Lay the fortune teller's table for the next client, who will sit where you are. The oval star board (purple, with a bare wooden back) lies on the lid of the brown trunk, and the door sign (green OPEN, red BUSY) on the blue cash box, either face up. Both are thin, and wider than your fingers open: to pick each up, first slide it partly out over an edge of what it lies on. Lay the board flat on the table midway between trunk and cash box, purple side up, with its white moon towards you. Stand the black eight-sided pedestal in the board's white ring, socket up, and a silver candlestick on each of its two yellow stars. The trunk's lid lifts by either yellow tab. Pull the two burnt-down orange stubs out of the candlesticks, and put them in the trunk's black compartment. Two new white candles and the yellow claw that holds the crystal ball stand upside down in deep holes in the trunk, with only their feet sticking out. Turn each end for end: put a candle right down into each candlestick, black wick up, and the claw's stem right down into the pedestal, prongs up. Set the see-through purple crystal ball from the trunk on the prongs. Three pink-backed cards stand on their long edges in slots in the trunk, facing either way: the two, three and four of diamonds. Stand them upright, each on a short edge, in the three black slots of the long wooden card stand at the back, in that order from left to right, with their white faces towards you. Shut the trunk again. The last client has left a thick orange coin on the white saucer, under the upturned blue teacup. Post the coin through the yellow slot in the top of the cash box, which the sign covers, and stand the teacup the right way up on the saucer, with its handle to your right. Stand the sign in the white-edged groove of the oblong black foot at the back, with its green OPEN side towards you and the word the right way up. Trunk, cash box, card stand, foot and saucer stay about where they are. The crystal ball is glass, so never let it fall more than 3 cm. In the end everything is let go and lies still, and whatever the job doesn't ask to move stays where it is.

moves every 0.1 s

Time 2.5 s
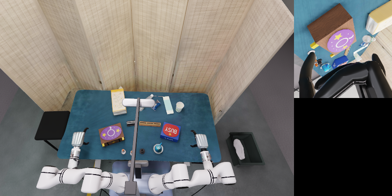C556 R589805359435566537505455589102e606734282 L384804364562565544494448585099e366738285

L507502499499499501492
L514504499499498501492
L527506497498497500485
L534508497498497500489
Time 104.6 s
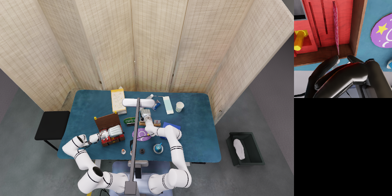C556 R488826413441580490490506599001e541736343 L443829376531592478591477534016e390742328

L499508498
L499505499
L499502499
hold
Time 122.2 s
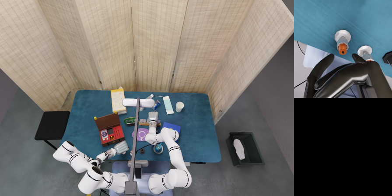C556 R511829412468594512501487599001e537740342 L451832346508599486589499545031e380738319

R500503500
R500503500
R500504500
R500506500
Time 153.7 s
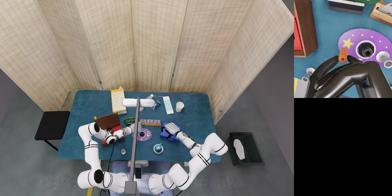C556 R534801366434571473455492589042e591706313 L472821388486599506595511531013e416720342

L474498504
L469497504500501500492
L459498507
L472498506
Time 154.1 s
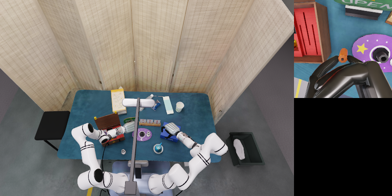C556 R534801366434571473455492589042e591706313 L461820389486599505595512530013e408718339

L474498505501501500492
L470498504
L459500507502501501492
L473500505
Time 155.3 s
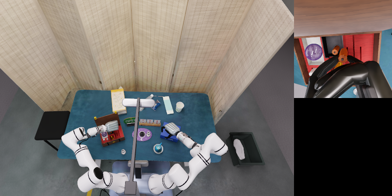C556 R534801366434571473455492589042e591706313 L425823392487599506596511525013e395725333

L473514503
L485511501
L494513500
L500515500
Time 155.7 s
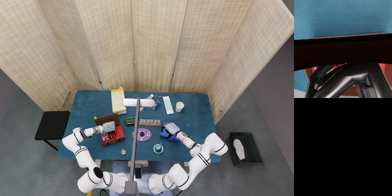C556 R534801366434571473455492589042e591706313 L419828393486599507596512524013e393732332

L499515499
L500512500
L500510500
L501509500
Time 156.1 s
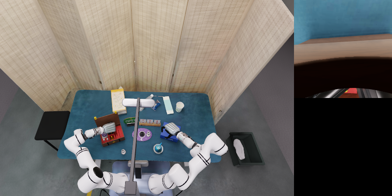C556 R534801366434571473455492589042e591706313 L419834393486599507596512524013e394737332

L501508500
L501507500
L500507500
L500506500
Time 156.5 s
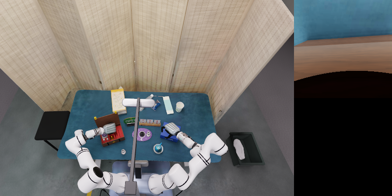C556 R534801366434571473455492589042e591706313 L419837393486599507596512524013e394741331

L500505500
L500502499
hold
hold
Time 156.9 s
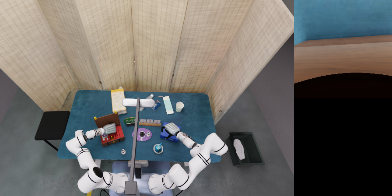C556 R534801366434571473455492589042e591706313 L419838393486599506596512524013e394742331

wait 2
L500500500501500500526
L500500500501500500526
L500500500500500499516
L500499501500500500505
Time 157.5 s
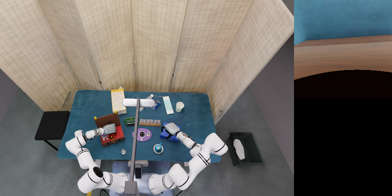C556 R534801366434571473455492589042e591706313 L419837393487599507596511524027e394742331

hold
hold
hold
R492503498500497499500 L500496501
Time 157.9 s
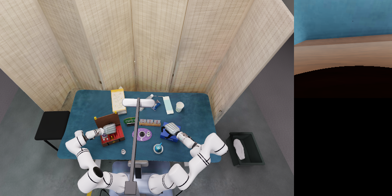C556 R534801366435571473454492589042e590706314 L419837392486599507596512524027e394742331

R485506496499494499500 L500492501
R474509494498491499500 L500487500
R467510493499489498500 L500484500
R466510493499489498500 L500485501
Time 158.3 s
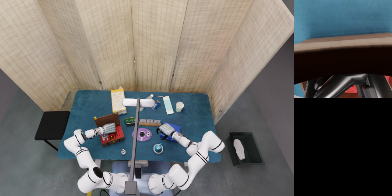C556 R524804364441572464444495582042e588708318 L419832392486599507596512524027e393736332

R467510492498490498500 L500485501
R466511492499490498500 L500485501
R464511492499489498500 L500484501
R477507495499493499500 L500490500
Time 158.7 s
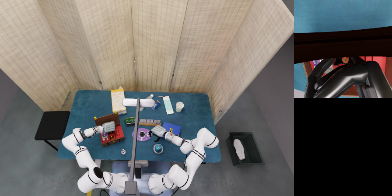C556 R511808360448573455433498574042e583712325 L419827393487599507596511524027e393731332

R477507495500494499500 L500494500
R471510494501492498500 L500495500
R462511491500490499500 L500494500
R477507495500494499500 L500496499
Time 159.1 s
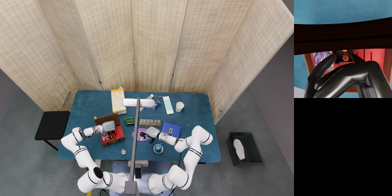C556 R501812358455574451425499567042e577716330 L419825393487599507596511524027e393729332

R477507494500494499500
R471510494501493498500
R463511491501491498500
R477507494500494499500
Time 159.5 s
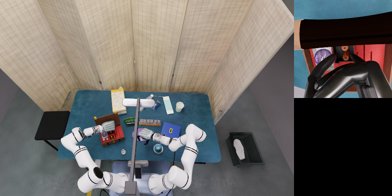C556 R490816356461576448419500559042e570719335 L419824393487599507596511524027e393728332

R477507494501494499500
R471510493502494498500
R462511489502492498500
R476506493501495499500
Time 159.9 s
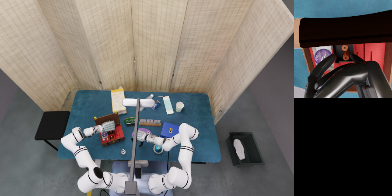C556 R480819353468579447415500552042e561723339 L419824393487599507596511524027e393728332

R477506494501496499500
R471510494502495498500
R463512490502493498500
R476507493501495499500
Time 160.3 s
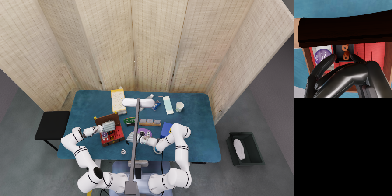C556 R469823351474581448411501546043e551726342 L419824393487599507596511524027e393728332

R477507493502496498500
R473510493503496497500
R469510490502495498500
R478507493502496499500
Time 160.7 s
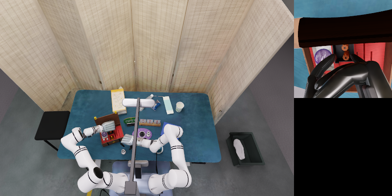C556 R459827348479584449409502541043e540729343 L419824393487599507596511524027e393728332

R483508495502497499500
R486510496
R488509496501498499500
R490507496
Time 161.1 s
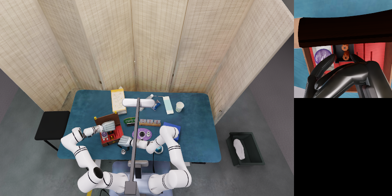C556 R454830347481585450408502539043e535731342 L419824393487599507596511524027e393728332

R492505497
R493505497501499499500
R496503498
R497504498
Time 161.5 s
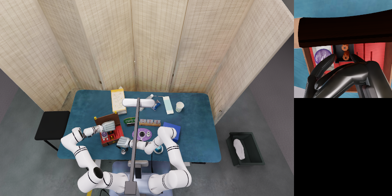C556 R452832346483585451408503538043e532733342 L419824393487599507596511524027e393728332

R498506500
R499508498
R500506498
R500503499
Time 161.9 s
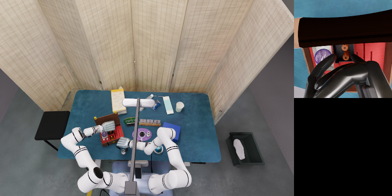C556 R451834346483586451407503538043e531735342 L419824393487599507596511524027e393728332

hold
hold
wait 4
R500503499
R501505498
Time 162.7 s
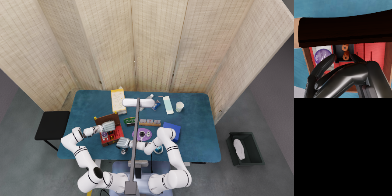C556 R451835346483586451407503538043e531735342 L419824393487599507596511524027e393728332

R501509498
R501511499500499500500
R501509499
R501508499
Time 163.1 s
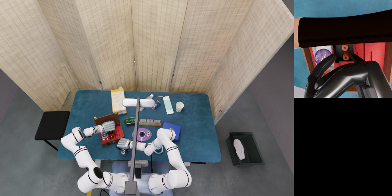C556 R452838346483586451407503537043e531739341 L419824393487599507596511524027e393728332

R500508499
R501508499
R501508499
R501505500
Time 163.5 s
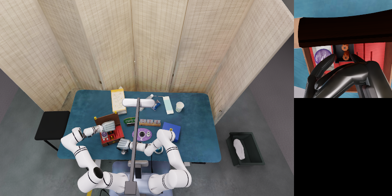C556 R452841345483585451407503537043e531741341 L419824393487599507596511524027e393728332

R501504500
R500505500
R500504499500500500463
R501502499500500500463
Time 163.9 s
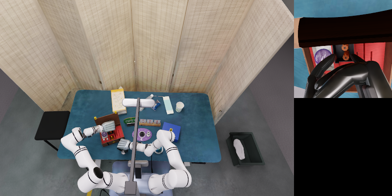C556 R452842345483585451407503537025e531743340 L419824393487599507596511524027e393728332

R501501500500500500486
R500500500500500500492
R500500500500500500492
R500500500500500500492
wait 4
R500497500 L499500498499498499495
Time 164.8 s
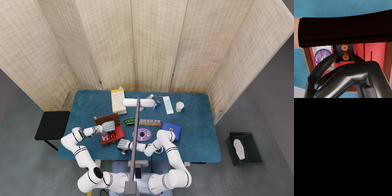C556 R452842345483585451407503537023e532742341 L419824392487599507596511524027e392728332

R500493500 L499500496498495498494
R503485505500500501490 L499500493497490497500
R505480510500500502490 L498500489495486496500
R510480521499501504490 L497501487494485494500
